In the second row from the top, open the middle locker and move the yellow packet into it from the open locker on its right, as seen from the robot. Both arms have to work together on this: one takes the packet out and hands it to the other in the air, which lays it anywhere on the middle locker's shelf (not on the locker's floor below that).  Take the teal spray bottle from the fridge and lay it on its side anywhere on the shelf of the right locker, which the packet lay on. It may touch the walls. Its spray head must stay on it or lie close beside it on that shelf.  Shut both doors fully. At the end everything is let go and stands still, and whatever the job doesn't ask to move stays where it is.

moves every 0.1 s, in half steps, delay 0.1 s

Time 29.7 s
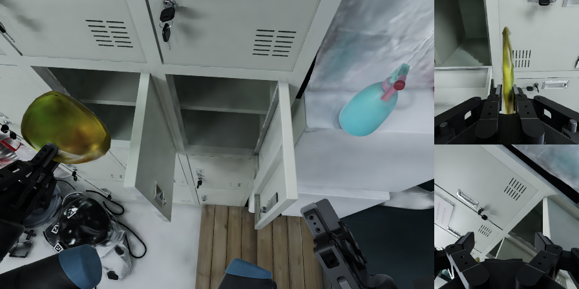C565 R536595274463497593556579525084 L431604296545501589501400500014

R688524576522536397500 L463710573496492501490
R682532589518534398500 L484718575496494501490
R678538600516534396500 L496722580496494501490
R655558625505530406500 L506706602496494501490
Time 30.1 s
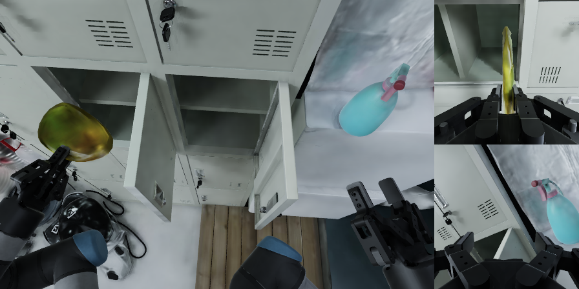C565 R559597283477500597586546520085 L424627305542502591501400502014

R634574645498526413500 L513688623496496501490
R601578642493522432500 L520650653
R577578632490516447500 L525616674
R549560595490512465500 L529584684
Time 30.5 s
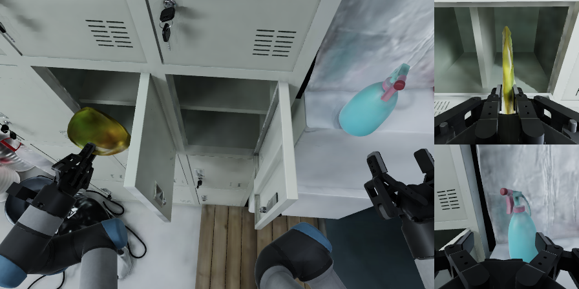C565 R576604298489504599599512510085 L425650319540504591501400504014

R530542564493506479500 L530562688
R516528538494504489500 L529544674
R506518523497502494500 L529534659
R502514514 L525530636
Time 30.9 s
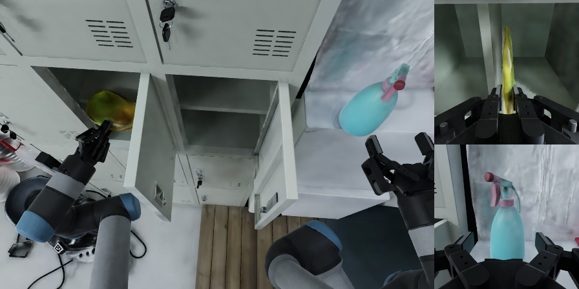C565 R581608306494508599600501506085 L428658341540504592501400504014

R500512510 L524528616
R499510508 L519530584
R499506504 L513530557
L510522535
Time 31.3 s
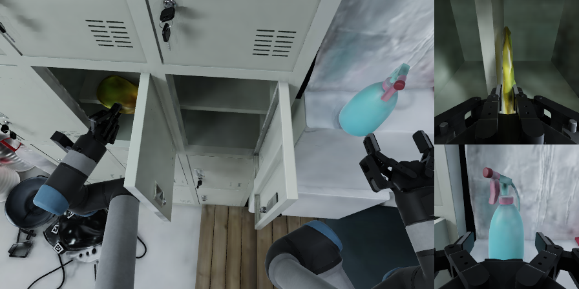C565 R581610308494509599600500506085 L431662355540504592501400504014

L505516519
L504508510
L503506506
L501506506
